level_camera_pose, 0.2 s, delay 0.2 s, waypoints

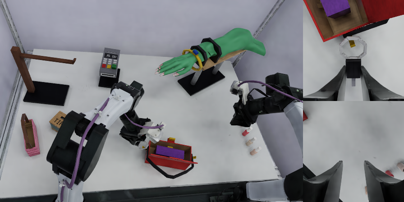R 451 666 446, -47 83 30, 55 1 83, 35. L 86 770 369, 53 80 -28, -47 0 -88, 23. Camera 859, 15 80 58, 98 -18 0
R613667361453583530555501583035 L522692342553580472453500412023

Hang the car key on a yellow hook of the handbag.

R613667361453583530555501584035 L521694342552581472454499411000
